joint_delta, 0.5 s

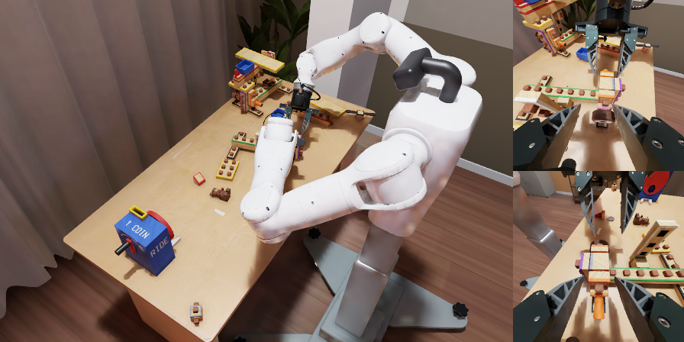R joints 9 -56 -64 -58 75 -38 65, 433 -199 105, -20 66 -73, 95 30 1, 49. L joints 34 -58 -12 -100 -60 43 -2, 421 -102 125, 27 -65 -71, -92 -38 1, 49. Camera -79 816 1036, 39 -58 -71, -83 -56 0

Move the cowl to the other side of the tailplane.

R500500500500500500500501 L581568428526401457689501
